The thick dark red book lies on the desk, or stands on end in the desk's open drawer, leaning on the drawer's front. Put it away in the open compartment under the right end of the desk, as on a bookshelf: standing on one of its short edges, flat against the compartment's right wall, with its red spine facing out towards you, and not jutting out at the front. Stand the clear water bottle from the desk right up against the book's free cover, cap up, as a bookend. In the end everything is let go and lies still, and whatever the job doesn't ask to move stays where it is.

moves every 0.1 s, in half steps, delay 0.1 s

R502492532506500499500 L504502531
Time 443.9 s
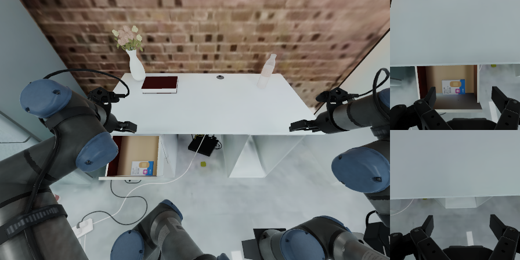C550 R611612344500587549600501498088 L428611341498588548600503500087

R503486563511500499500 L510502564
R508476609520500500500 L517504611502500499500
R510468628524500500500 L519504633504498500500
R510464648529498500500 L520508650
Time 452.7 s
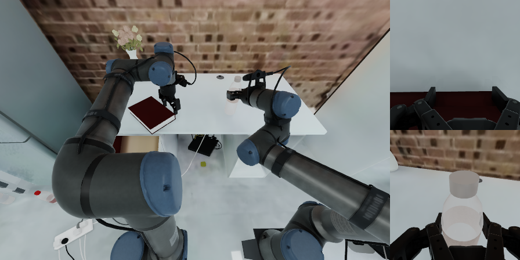C550 R548601398472542586595500531059 L467631391496600496569500428087

L477498447500528500500
L478498453502526499500
L491476482502512499500
L506456504500502500500
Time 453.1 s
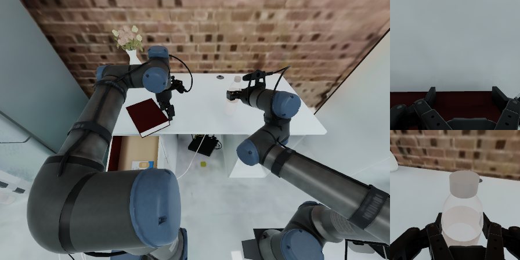C550 R548601399472542586595500531060 L463631382496600497556500417087

L499438525500478500500
L475440527500462500500
L445464537502440499500
L430488544500428500500
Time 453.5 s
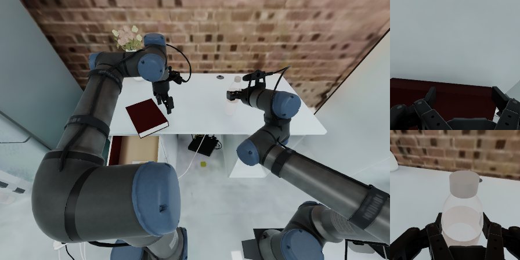C550 R548601398472542586595500531060 L461621386496600497567500426087

L419506549500420500500
L419504549500418500500
L419504549502418499500
L421504548502418499500
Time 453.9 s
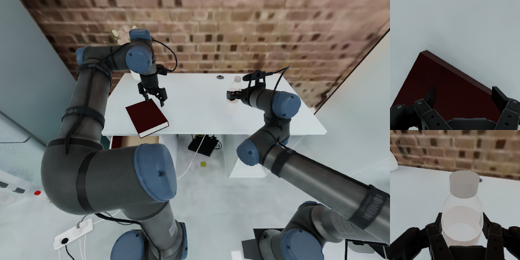C550 R548601398472542586595500531060 L447620394498600496594500466087

L421504548502420499500
L421504548500420500500
L421504548500420500500
L423504548500422500500
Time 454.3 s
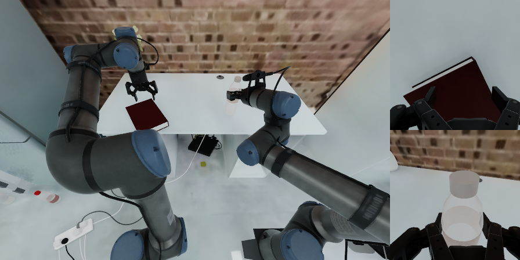C550 R548601398472542586595500531060 L433621403500600496599500517087

L436506537502436499500
L448504531502450499500
L473502517500474500500
L489500510500488500500
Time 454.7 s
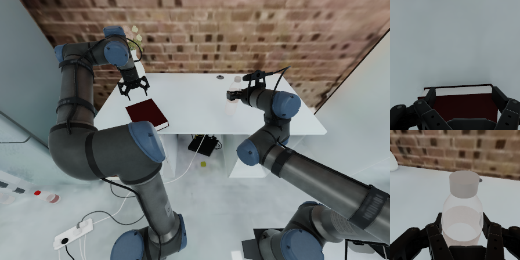C550 R548601398472542586595500531060 L422622410502600497585500552087

hold
hold
hold
hold
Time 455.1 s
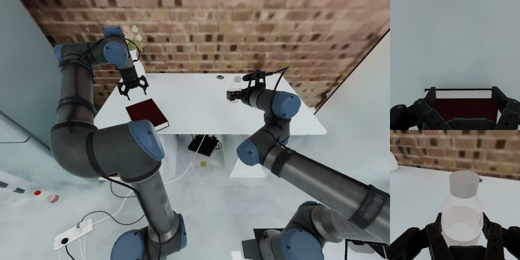C550 R548601398472542586595500531059 L421622410502600497584500555087

R500502500500500500514 L505520496
R499502498500500500511 L510542493
R501502497500500500511 L513550490
R502500495500500500508 L511542490
